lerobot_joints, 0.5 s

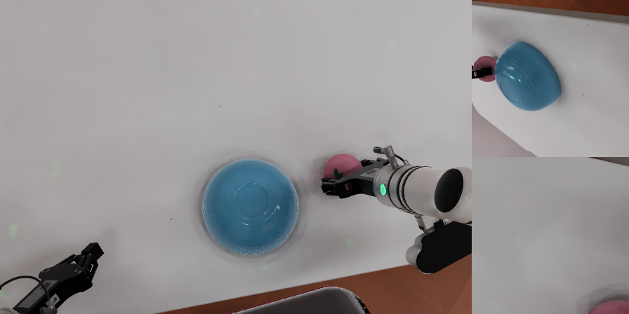R joints 62 87 -23 95 -2 -32 -221, 288 -168 41, 32 20 -93, -25 96 12, 61. L joints -42 -92 67 -80 70 92 144, 235 206 124, 57 -63 -53, 19 73 -66, 0. Camera 109 36 1068, 22 -4 -97, -18 -98 0
{"right_j1.pos": 62.0, "right_j2.pos": 87.3, "right_j3.pos": -23.3, "right_j4.pos": 95.1, "right_j5.pos": -2.2, "right_j6.pos": -32.4, "right_j7.pos": -220.6, "right_grip.pos": 98, "left_j1.pos": -41.7, "left_j2.pos": -91.6, "left_j3.pos": 66.7, "left_j4.pos": -80.2, "left_j5.pos": 70.3, "left_j6.pos": 92.1, "left_j7.pos": 144.4, "left_grip.pos": 0}

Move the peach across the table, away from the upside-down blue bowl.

{"right_j1.pos": 61.8, "right_j2.pos": 87.1, "right_j3.pos": -23.2, "right_j4.pos": 94.6, "right_j5.pos": -2.5, "right_j6.pos": -31.4, "right_j7.pos": -220.5, "right_grip.pos": 9, "left_j1.pos": -41.7, "left_j2.pos": -91.6, "left_j3.pos": 66.7, "left_j4.pos": -80.2, "left_j5.pos": 70.3, "left_j6.pos": 92.1, "left_j7.pos": 144.4, "left_grip.pos": 0}
